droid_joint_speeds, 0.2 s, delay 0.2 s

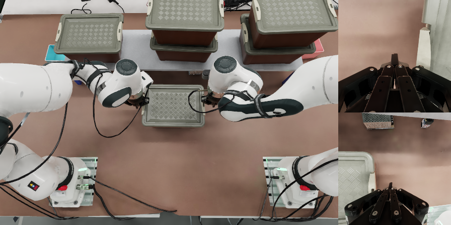R joints 26 6 24 -138 -9 140 59, 306 -162 122, 0 -8 -100, -2 -100 8, 0. L joints -33 3 -12 -145 5 145 -48, 309 211 111, -2 7 -100, -3 -100 -7, 1. Camera -43 32 1036, 32 2 -95, 0 -100 -3

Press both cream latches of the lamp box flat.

[0.00, 0.00, 0.00, 0.00, 0.00, 0.00, 0.00, 0.99, 0.00, 0.00, 0.01, 0.00, -0.01, 0.01, 0.00, 1.00]
